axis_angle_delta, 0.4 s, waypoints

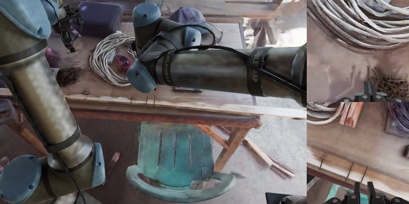R 399 98 110, 0 0 -100, 38 -92 0, 14. L 594 487 104, 0 0 -100, -89 -46 0, 2. Camera -108 0 759, 56 11 -82, 11 -99 -5

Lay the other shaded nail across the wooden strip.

right position: 2.4 -11.8 -0.1; rotation: 0.00 0.00 1.00 40.8; gripper: 1.4
left position: -10.4 -7.2 0.4; rotation: -0.02 0.00 -1.00 31.0; gripper: 0.0
